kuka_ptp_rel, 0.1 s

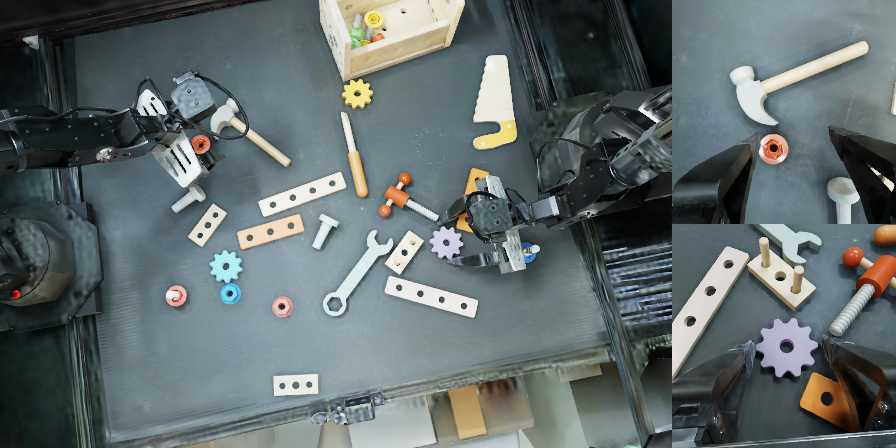R joints 39 6 75 -137 44 174, -90 -201 13, -2 77 -64, 100 1 -2, 58. L joints 24 -7 52 4 13 -3, 142 159 59, 22 -47 -86, -92 -38 -3, 59. Camera -191 1 862, 19 -3 -98, -20 -98 -1

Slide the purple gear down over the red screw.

R: PTP_REL {A1 -0.14, A2 -0.42, A3 0.02, A4 0.17, A5 -0.37, A6 -0.56}
R: GRIP(41.8)
